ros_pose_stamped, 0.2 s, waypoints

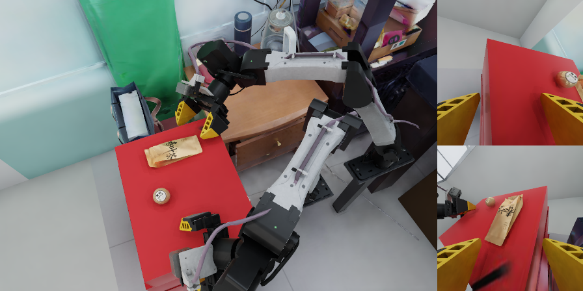R 198 388 265, -50 82 -27, 84 39 -38, 93. L -83 498 249, 45 67 -60, 88 -18 45, 93. Camera -241 468 916, 48 -16 -86, -38 -92 -4
right_pose: {position: {x: 0.1978, y: 0.3883, z: 0.2652}, orientation: {x: -0.522, y: -0.602, z: -0.185, w: 0.575}}
right_gripper: {position: 0.0934}
left_pose: {position: {x: -0.0831, y: 0.4983, z: 0.2494}, orientation: {x: -0.631, y: -0.633, z: -0.440, w: 0.087}}
left_gripper: {position: 0.0932}

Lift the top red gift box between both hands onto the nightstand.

right_pose: {position: {x: 0.1969, y: 0.3824, z: 0.2520}, orientation: {x: -0.525, y: -0.601, z: -0.168, w: 0.579}}
right_gripper: {position: 0.0940}
left_pose: {position: {x: -0.0794, y: 0.4986, z: 0.2495}, orientation: {x: -0.639, y: -0.625, z: -0.441, w: 0.086}}
left_gripper: {position: 0.0939}
